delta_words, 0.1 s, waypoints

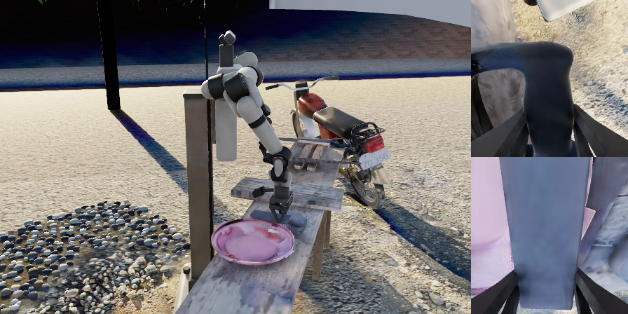R 170 760 1420, 1 100 1, 36 -1 93, 46. L 177 784 2137, -3 100 -1, -92 -2 39, 37. Base. Camera 845, 0 34 94, 100 0 0

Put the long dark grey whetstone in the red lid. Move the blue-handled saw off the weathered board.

R left 15 near 23 tipnear 1 close 21 L right 4 away 5 ccw 3 close 37 B500500499
